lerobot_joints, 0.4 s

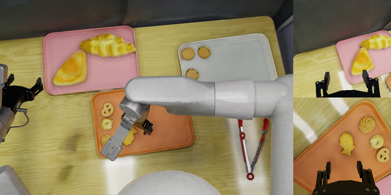R joints 67 18 -92 -95 -12 27 78, 312 25 75, -7 6 -100, 63 78 0, 57. L joints 2 9 -23 -116 22 52 -58, 461 312 183, 78 -24 -58, -28 -96 1, 71. Camera 113 25 1140, 25 -4 -97, -15 -99 0
{"right_j1.pos": 66.8, "right_j2.pos": 18.4, "right_j3.pos": -92.3, "right_j4.pos": -94.6, "right_j5.pos": -12.0, "right_j6.pos": 26.6, "right_j7.pos": 77.9, "right_grip.pos": 80, "left_j1.pos": 2.4, "left_j2.pos": 9.3, "left_j3.pos": -23.3, "left_j4.pos": -116.1, "left_j5.pos": 21.8, "left_j6.pos": 52.2, "left_j7.pos": -58.3, "left_grip.pos": 100}

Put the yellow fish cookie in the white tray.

{"right_j1.pos": 72.3, "right_j2.pos": 11.8, "right_j3.pos": -100.7, "right_j4.pos": -92.3, "right_j5.pos": -8.8, "right_j6.pos": 24.8, "right_j7.pos": 73.8, "right_grip.pos": 79, "left_j1.pos": 2.4, "left_j2.pos": 9.3, "left_j3.pos": -23.3, "left_j4.pos": -116.1, "left_j5.pos": 21.8, "left_j6.pos": 52.2, "left_j7.pos": -58.3, "left_grip.pos": 100}
